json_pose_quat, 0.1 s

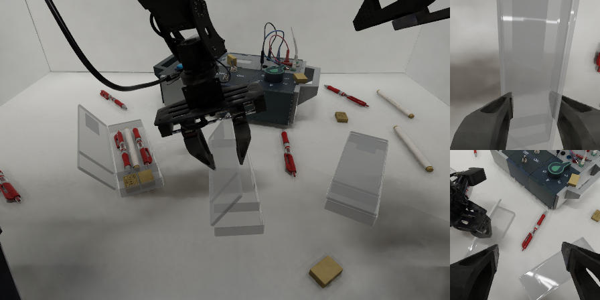R 211 -163 255, 60 41 -69, 49 -87 -9, 68. L 226 10 56, 0 -24 -97, 6 -97 24, 36. Camera -104 13 312, 81 0 -59, -1 -100 0
{"right": {"position": [0.211, -0.163, 0.255], "rotation": [0.140, -0.895, -0.215, -0.366], "gripper": 0.068}, "left": {"position": [0.226, 0.010, 0.056], "rotation": [0.120, 0.992, 0.031, -0.002], "gripper": 0.036}}

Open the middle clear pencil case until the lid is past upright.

{"right": {"position": [0.212, -0.163, 0.255], "rotation": [0.140, -0.894, -0.214, -0.367]}, "left": {"position": [0.229, 0.007, 0.068], "rotation": [0.125, 0.992, 0.031, 0.003], "gripper": 0.023}}
